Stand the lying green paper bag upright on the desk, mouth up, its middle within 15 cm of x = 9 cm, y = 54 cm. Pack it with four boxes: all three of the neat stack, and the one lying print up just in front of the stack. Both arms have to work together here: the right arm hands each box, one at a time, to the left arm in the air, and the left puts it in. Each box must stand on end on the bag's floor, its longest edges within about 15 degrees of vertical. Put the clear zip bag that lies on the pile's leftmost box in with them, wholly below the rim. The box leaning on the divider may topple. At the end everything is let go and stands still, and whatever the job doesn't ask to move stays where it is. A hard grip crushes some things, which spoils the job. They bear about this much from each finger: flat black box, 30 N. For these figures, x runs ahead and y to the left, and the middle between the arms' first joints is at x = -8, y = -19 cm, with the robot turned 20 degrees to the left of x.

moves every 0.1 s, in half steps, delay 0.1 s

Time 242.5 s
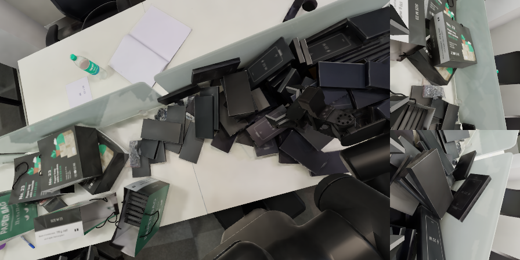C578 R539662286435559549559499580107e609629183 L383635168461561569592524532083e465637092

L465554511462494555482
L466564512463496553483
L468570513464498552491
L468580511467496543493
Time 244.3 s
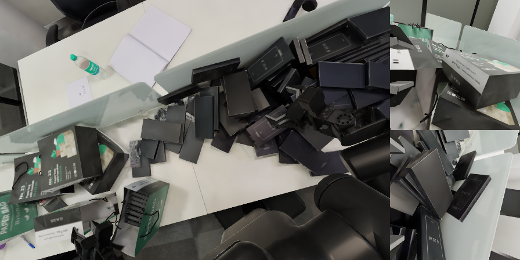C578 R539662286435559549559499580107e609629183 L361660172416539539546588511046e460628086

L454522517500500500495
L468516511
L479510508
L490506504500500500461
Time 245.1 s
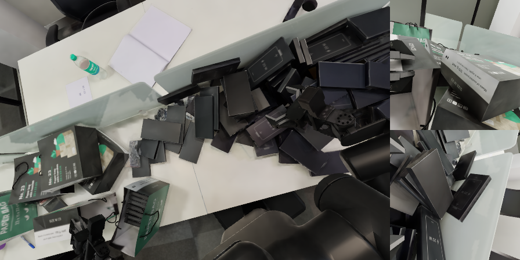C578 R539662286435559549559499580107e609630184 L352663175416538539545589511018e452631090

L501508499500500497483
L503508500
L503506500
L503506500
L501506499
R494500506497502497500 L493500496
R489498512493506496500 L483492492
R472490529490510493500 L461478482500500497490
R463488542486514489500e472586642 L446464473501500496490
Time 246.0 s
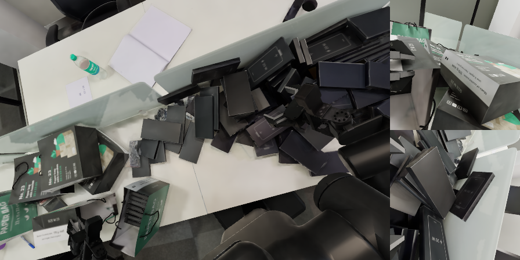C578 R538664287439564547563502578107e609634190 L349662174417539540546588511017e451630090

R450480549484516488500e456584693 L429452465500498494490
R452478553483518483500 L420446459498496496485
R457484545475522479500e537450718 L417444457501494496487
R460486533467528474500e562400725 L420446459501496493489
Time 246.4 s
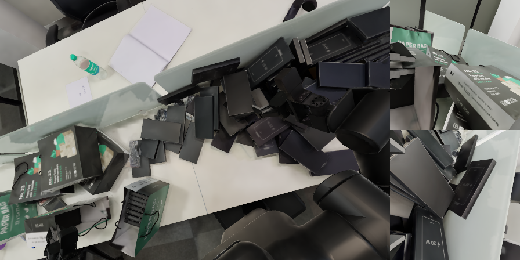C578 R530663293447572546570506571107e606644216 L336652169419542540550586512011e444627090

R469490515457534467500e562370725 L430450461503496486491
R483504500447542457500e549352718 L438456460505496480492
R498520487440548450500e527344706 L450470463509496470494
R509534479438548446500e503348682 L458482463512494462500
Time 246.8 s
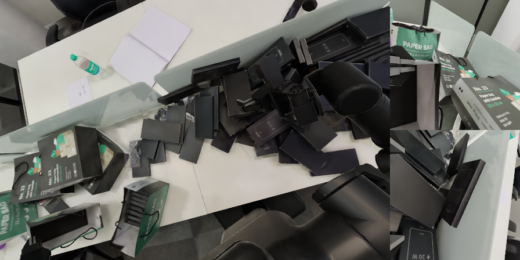C578 R519659295455580540577512562107e611632242 L324645162426553541563577515004e435622092

R512536479449540449500e478374645 L467496468512492459500
R497522483467528465500e458436593 L470504474512494459500
R481508485474522478500 L473518482513494457500
R476504485474520481500 L474528484513494457498
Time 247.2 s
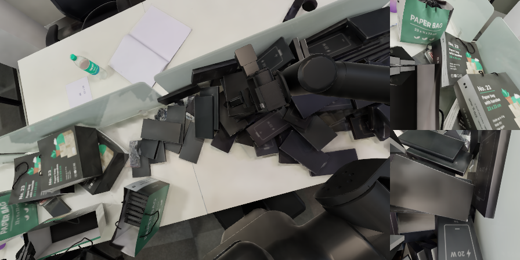C578 R518665289491599514594504534107e606611270 L318648156449573546586545524003e424615097

R479504488477520484500 L481548488512496459499
R487506490478522482500 L483560486512494459499
R491508492480518483500 L487566488510496460499
R494506494484516485500 L487564488508496466499
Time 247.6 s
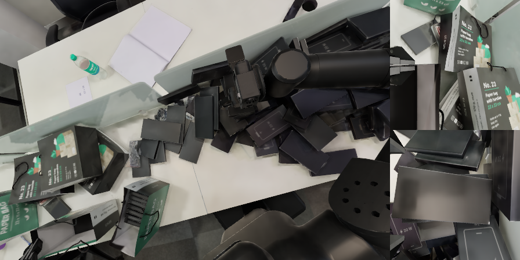C578 R515667285503600497598498521107e599605278 L317659155471580552594516528003e415609102

R496504496490512490500 L490546487504496476499
R496502499494506494500 L491528489501498487499
L493510499
L493500502
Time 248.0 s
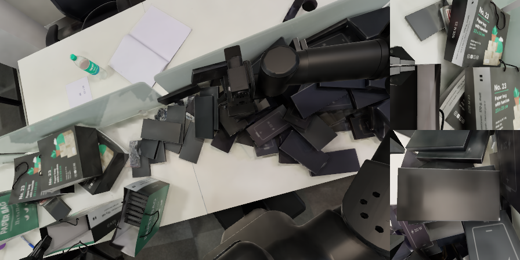C578 R515668284509599489599493514107e595602282 L316668153483582555595499530003e408605109

L494496503
L496496502
L496496499
L496498499
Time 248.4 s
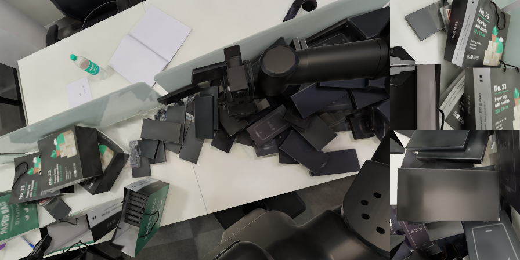C578 R515668284509599489599493514107e594602282 L316668154483582555595499530003e408605110

hold
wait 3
R501506499 L500502500
R501512499 L500506500499500499499
R501524496 L501514501496500499499
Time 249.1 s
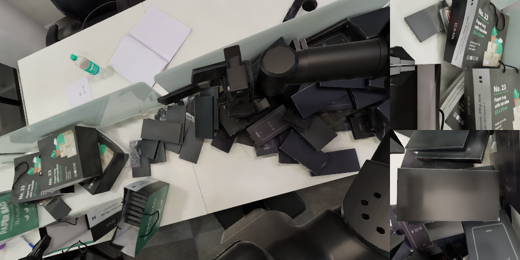C578 R515668284509599489599492514107e594602282 L315668153483582555595500530003e407605110

R503532494501502499500 L502518504
R504538493 L502516504
R504542493e499500501 L500510503499500499499
R504538493e497496503 L500504500
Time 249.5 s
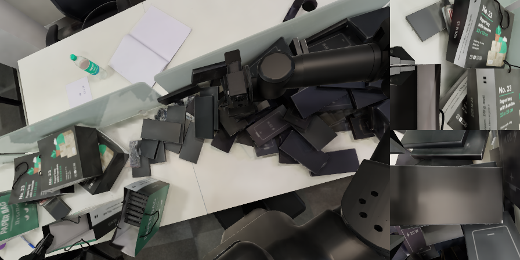C578 R515675284509599490599492513107e594604282 L315670154483583553595500530003e407606111

R504526498
R501518499 L503504500
R501512499
R501508499500500500475
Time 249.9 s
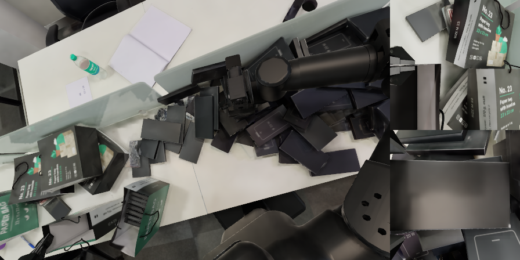C578 R516680283510599490599492513107e593603282 L315670154483583553595500530003e407606112

R501506499500500500475
R500504497500500500482
R500504497500500500492
R501504496500500500493
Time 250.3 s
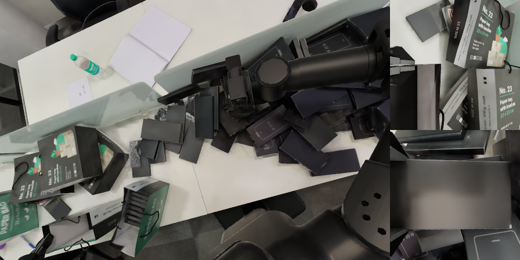C578 R515680283510599491599492512089e593604282 L315670154483583553595500530003e407606112

R503504497500500500493
hold
hold
hold
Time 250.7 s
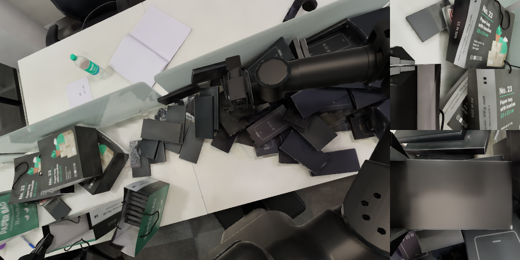C578 R516680283509599491599492512089e593604282 L315670154483583553595500530003e407606112

hold
R501494499500500500505 L501502501500500500521
R501488496 L501502501500500500521
R504470487 L500496500500500500530
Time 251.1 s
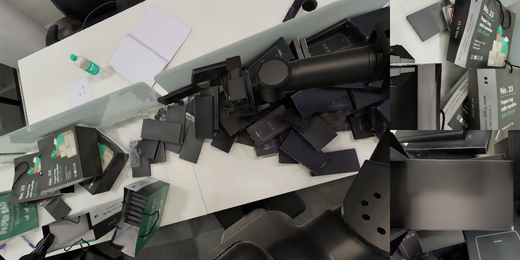C578 R516680282510599490599492513088e594603282 L315671154483583552595500530012e407606112

R504452484 L497488500500500500518
R497436477504494507500 L498470496500500500513
R492430470506488511500 L498452493500500503506
R474436464512472520500 L510430496500506503514
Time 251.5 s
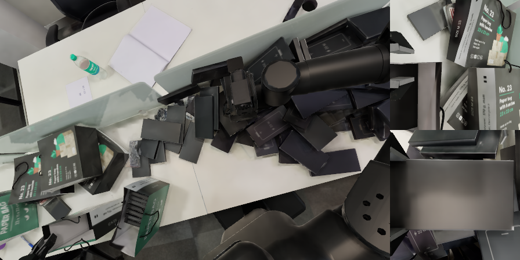C578 R517671277508599491599494516088e596600281 L316668153484583553595499531037e408605110

R458442463518460528500 L523422500499510501512
R442450456522450538500 L547420520497518503519
R435456458525442543500 L572424541500526503514
R432460452524440542500 L593430556501534501520
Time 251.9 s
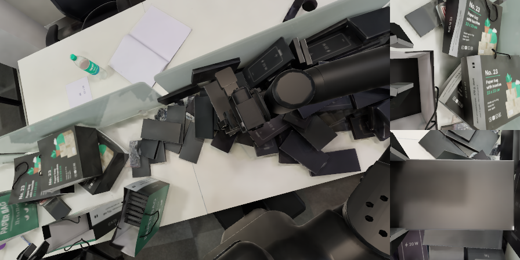C578 R507661268486599503588511546088e599597280 L324654155489584553598499521056e411603104

R430462452524440542500 L602434564500540503514
R421468444522440543500 L606436568499542504520
R417474440524440542500 L608436567500540503514
R412482430524440542500 L608438567500540503520
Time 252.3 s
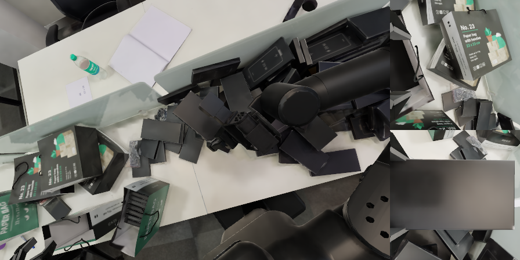C578 R492654257453588506553523582088e596598282 L346641168504584554600500493080e416606099

R408488423522440543500 L608440567499540504514
R409492419521440542500 L610440567499542504519
R412492418522440541500 L610438567500542503512
R418492427521446536500e441560501 L609442568499542504508
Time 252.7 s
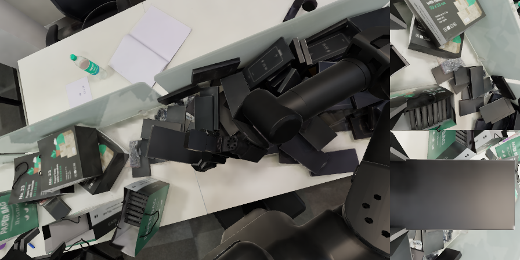C578 R472652242427568492504515599088e586606284 L369630182519585550593500464102e416604099

R425494434516452532500e445558497 L610446570499542504500e472454518
R445494456510466524500 L615456571499544504500e469448523
R467496471506480514500 L613470570497544503500
R483496489504492507500 L615476571497546503500
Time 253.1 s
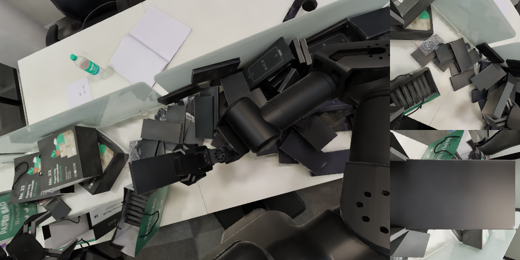C578 R459651230420554475472502596088e577615285 L393620196533585541578500438106e411596103

R493496496 L616476572499546504500
R496496502 L618476571499546504500
R496496502 L616478570497546503500
R497496503 L605482564497542503500
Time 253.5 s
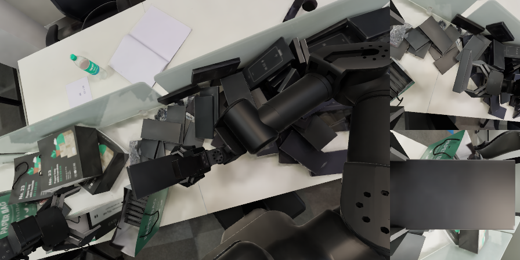C578 R458651229419553474469500595088e575616285 L418615212544585528554500416106e404581114

R497496503 L595486557497538503500
R497496503 L566488541499526504500
R497498503 L542492529500518503500
R499498501 L519494515500508500500
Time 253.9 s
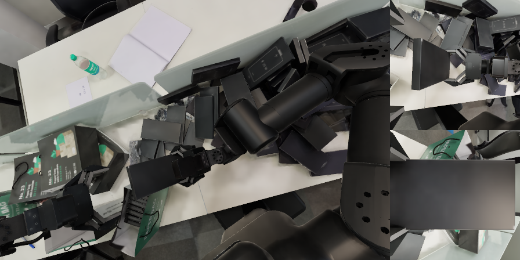C578 R458651229419553474469500595088e575616285 L435613221547587516533500406106e400567128

L504498507
L500498503
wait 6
L506506503500500503500
L510514504
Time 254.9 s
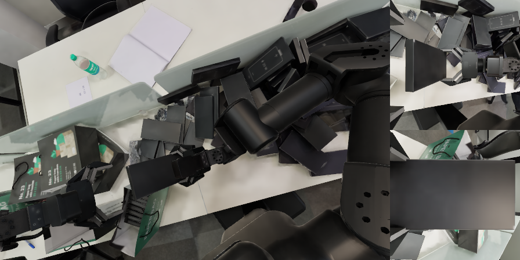C578 R458650229419553474470500595088e575616285 L436612223547587515531500405106e400565131

L521530504497502506500
L526542505499502507500
L527544504
L523542502
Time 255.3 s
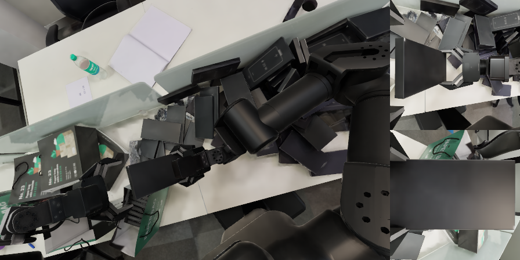C578 R458650229419553474469500595089e575616285 L441619225544588516531502405106e399564134

L517532500
L511522497
L506510497497500500481
L503506497497500500481
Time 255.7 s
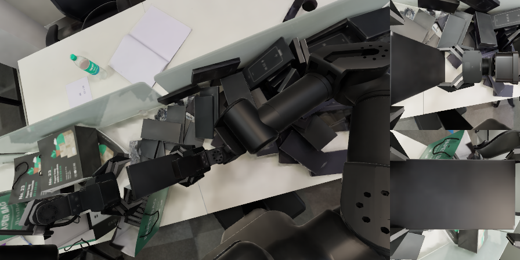C578 R458650229419553474469500595089e575616285 L443623225544589515531501405104e399564135

L501504499499500501486
L500502500499500501495
L500502500500500500494
L500502500500500500494
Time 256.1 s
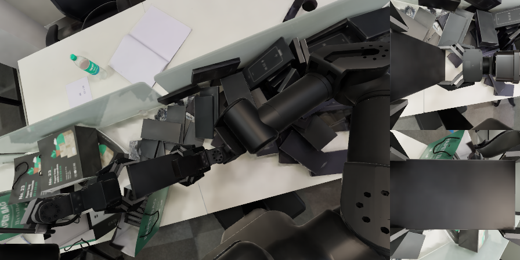C578 R458651230419553475470500595089e575616285 L443624225544589514531500405094e399564136

L500502500500500500504
R500498497499498501514
R500498497499498501513
R500500500500500500509
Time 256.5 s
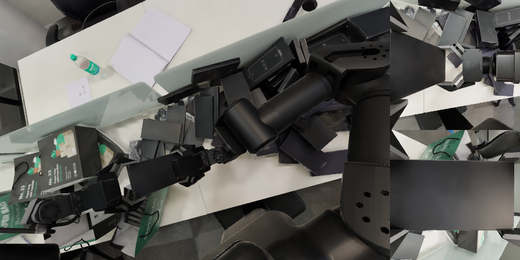C578 R458650229419552474469500595096e575616285 L443624225544589514530500405094e399564136

R500506503
R500504503
R500504503
R502504504
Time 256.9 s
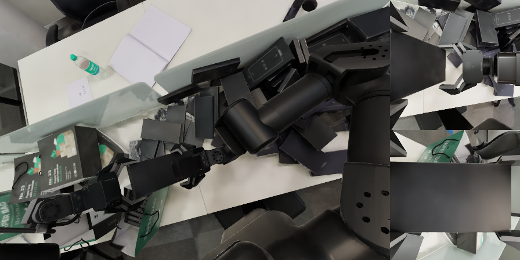C578 R458650229419552473469500595101e575616285 L443624225544589514531500405094e399564136

R506500506500502500505
R510496504499500499505 L499500499
R527486509497504497500 L487494493499496501500
R540478519497506494500 L476488488499492501500
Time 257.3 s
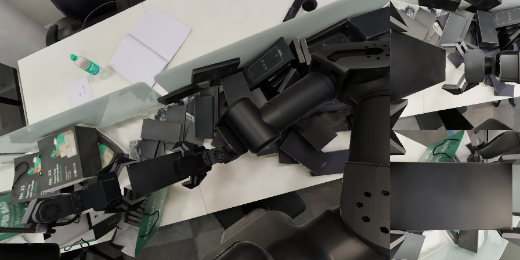C578 R460650230419553474470501595105e578615285 L442624225543589514531500405094e399564135

R553478534494520486500 L451478478496484504500
R560484547490532476500 L433474469493476504500
R563494555485544466500 L410472458489462506500
R562502565484552459500 L397476449486452509500
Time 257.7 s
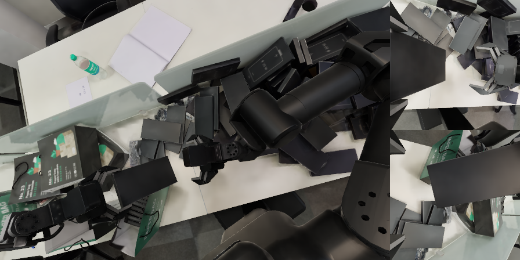C578 R471647237425564484489512599106e586607284 L431621219539591515545495411094e400566129

R559506565482554458500 L388478440485444510500
R558508569479558458500e518490495 L385482435480438512500
R559508565479558458500e517494494 L384484433480438512500
R561510564478558457500 L384484430482438510500
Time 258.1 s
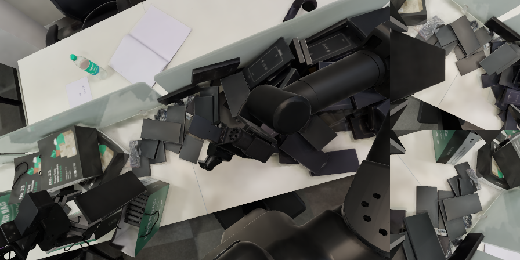C578 R485649250446584499535523591106e591603284 L407617205524596514578489438094e402570120

R562514565478556457500 L387492428483442509500
R564516569481556457500 L388498426483448509500
R567530575481552459500 L389506422485456507500
R568542579481550462500 L391510418489460506500
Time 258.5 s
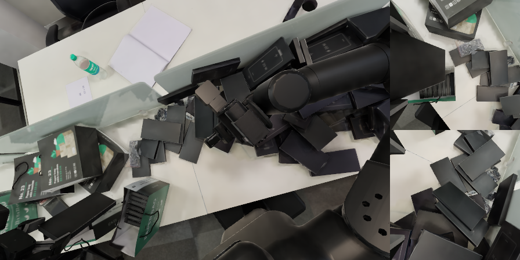C578 R500653265480598500578516561106e594600283 L380616188511599507597491478094e404573115

R571558588484548462500 L391514415489460506500e512498479
R570568583484544465500 L391510415489462506500e511482488
R557566565487534473500 L389506413487462507500
R543560547490526479500 L391510412489462506500
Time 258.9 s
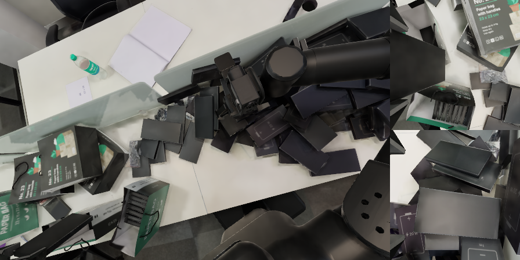C578 R514665281502600492594501533106e596600281 L358619170505600501600495506094e405572113

R525544524494514489500 L401512419489466506500
R509530505497504497500 L409512427489470506500e494468527
R501514499 L437504450492478503500e495464528
R501506499 L458498466494484503500
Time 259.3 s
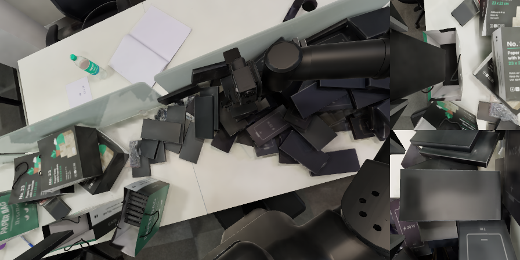C578 R517672285506599489596497527106e596601281 L341622157503600495597499526094e404569116

Re496488504 L481502485499494501500
Re496488504 L494500497
hold
hold
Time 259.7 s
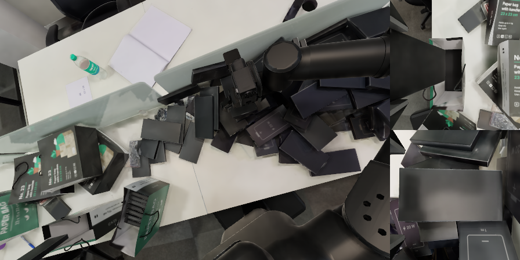C578 R517672284506599488596497527106e596600282 L338622154502600494595500530094e404567118

hold
hold
hold
hold
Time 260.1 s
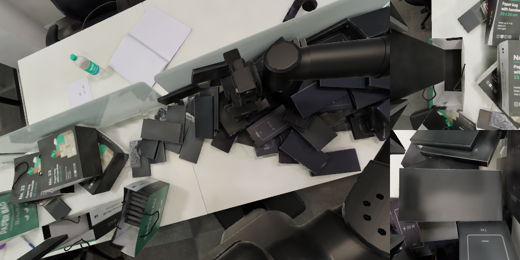C578 R517672284506599488596497527106e596600282 L337622154502600494595500530094e404567118

hold
hold
L499508501497500500500
L499516501
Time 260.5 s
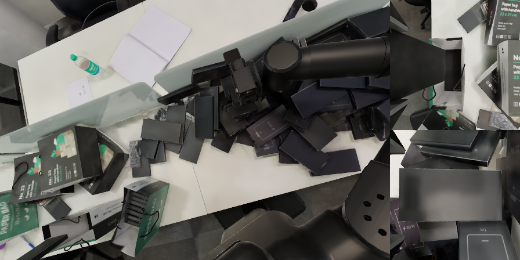C578 R517672284506599488596497527106e596600282 L337622154502600494595500530094e404567118

L500542500
L501564501499498499500e492516506
L506590500e492530503
L503596494
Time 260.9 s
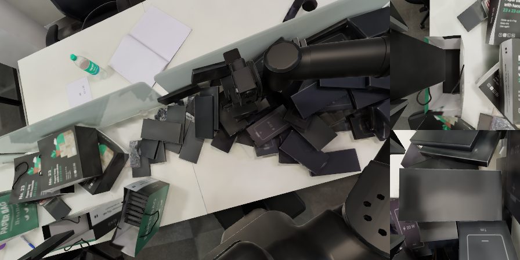C578 R517672284506599488596497527106e596600282 L337632154501600493595501531094e403570119

R500506500 L508608494
R500512500500500497500e494492506 L508608494
R501524499e490496507 L508606494
R500530500 L507606490
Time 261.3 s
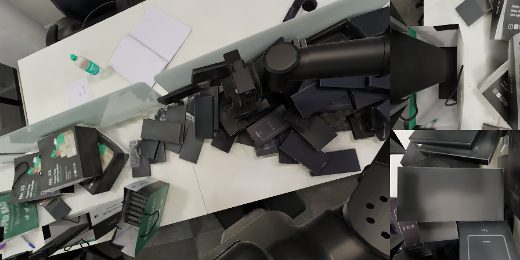C578 R517675284507599488596496527106e595600282 L337655154501600493595501530094e401579119

R501538499501500499500 L505600489
R504542496 L505594489
R504538493 L503578491
R504532496 L503564491
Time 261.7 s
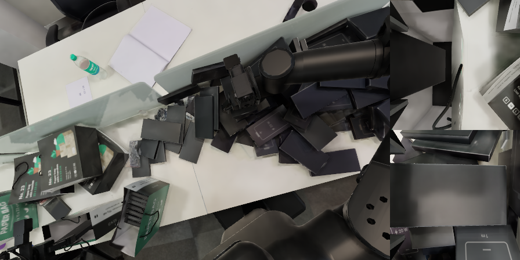C578 R517681284507599489596496527106e594601282 L338672152502600493595500531094e399583122

R501520496 L501546493
R501514496 L503536494
R501508499501500499477 L501522496
R503506497500500497477 L501514496
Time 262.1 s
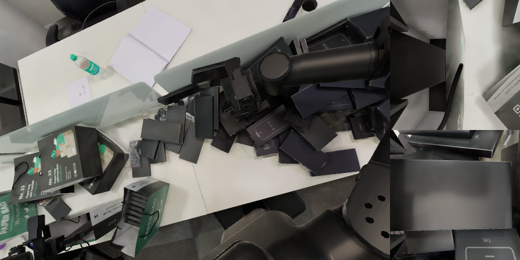C578 R518684284508599489596496527103e593602282 L338682151502600493595500531094e398585125

R501504496499500499482 L500506500
R500504497499500499492e497492503
R501504499500500500493e497492503
R501502499500498500493
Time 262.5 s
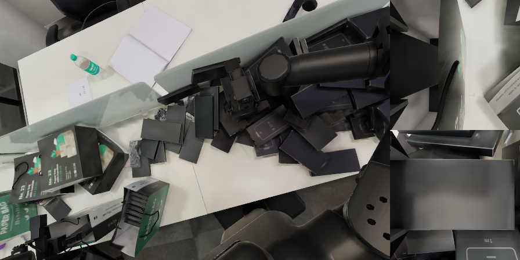C578 R518685284508599489596495527090e593602283 L338683151502600492595500531094e398585125

hold
hold
R503496497500500500504 L500500500500500500514
R501490496 L500500500500500500510
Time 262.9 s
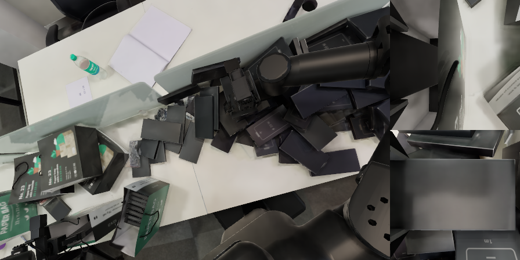C578 R518685284508599489596495527090e593602283 L338683151502600492595500531095e398585125

R504472490 L500492500500500500511
R504458484 L500484500
R500442477503496506500 L501456501
R494432469504492507500 L503432500
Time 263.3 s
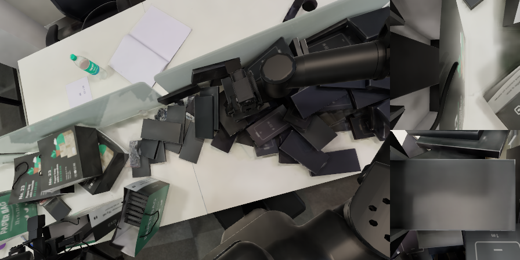C578 R519678279508599489596496528090e596599282 L338679151503600491595500531106e399584123

R475430462510478518500 L506406511503504500500
R458434457515466528500 L512394517504508498500
R441440452518454536500 L533398537511518497500
R427446452521446545500 L554406554515528495500
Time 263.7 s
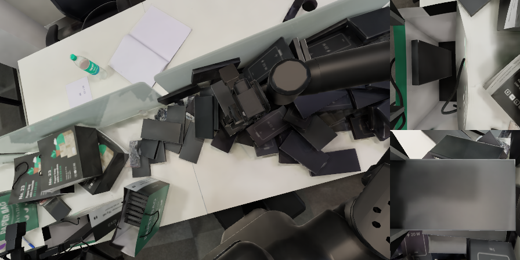C578 R513666272495600497589506545090e599596281 L340661152504600492596499526106e401584117

R424448449521444545500 L575418575518540493500
R424450447522444543500 L588424587522546491500
R417460437524442545500 L594428587524548490500
R414470431521442545500 L592424583522548491500
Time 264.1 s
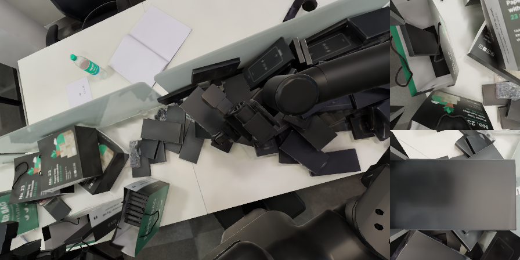C578 R496656261462592504558521579090e597595282 L356644166510600502599490497106e406593109

R411480423519442543500 L591422581521548492500
R409488419521444542500 L594424579518550493500
R409492413521442542500e442562511 L596432579518548493500
R412494413518442542500e441570504 L598438577520548494500
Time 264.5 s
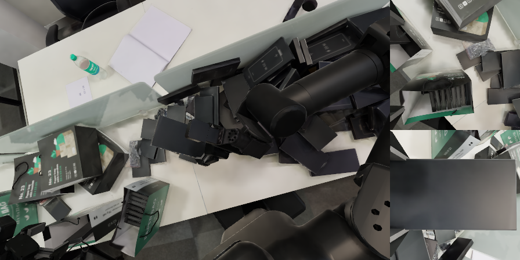C578 R477652247433574496513517598090e588601285 L376629183520597512591486461106e406590109

R419496423515450536500 L605448576520546494500
R429498432513456532500 L611460575518544493500
R451498450509468522500 L616470572517546494500
R471502467506480514500 L616474570515544495500
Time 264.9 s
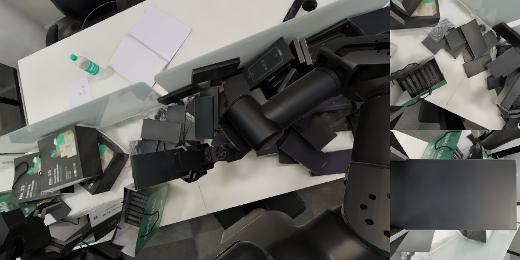C578 R460651232420556478475503597090e577612286 L399619200532593517572488432106e404581113

R485500483504490507500 L617480568515544493500
R498502493 L619482570515546493500
L609484563514540494500
L599486556511536494500
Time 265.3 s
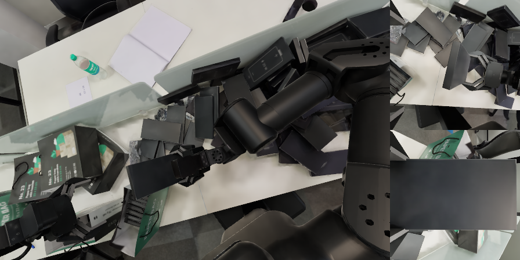C578 R457651229419553474469500595090e575614286 L423614215542589518546496411106e402568121

L569492538507526496500
L543496525506516497500e494492533
L520498511501508499500e495504514
L507500501
